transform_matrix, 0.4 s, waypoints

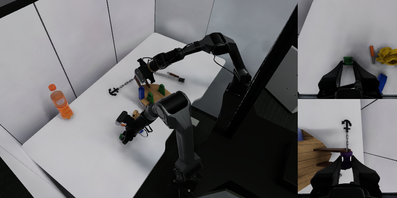R 469 -20 128, 62 1 -78, 77 -20 61, 24. L 340 289 24, 44 34 -83, 23 -94 -26, 29. Camera -38 620 937, 36 -51 -78, -82 -57 0
right matrix: 0.146 0.770 0.622 0.469 0.981 -0.196 0.012 -0.020 0.131 0.608 -0.783 0.128; gripper: 0.024
left matrix: 0.871 0.226 0.436 0.340 0.075 -0.938 0.337 0.289 0.485 -0.261 -0.834 0.024; gripper: 0.029

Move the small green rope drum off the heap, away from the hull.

right matrix: 0.146 0.769 0.622 0.469 0.981 -0.196 0.012 -0.020 0.131 0.608 -0.783 0.128; gripper: 0.013
left matrix: 0.871 0.226 0.436 0.340 0.075 -0.938 0.337 0.289 0.485 -0.261 -0.834 0.023; gripper: 0.047
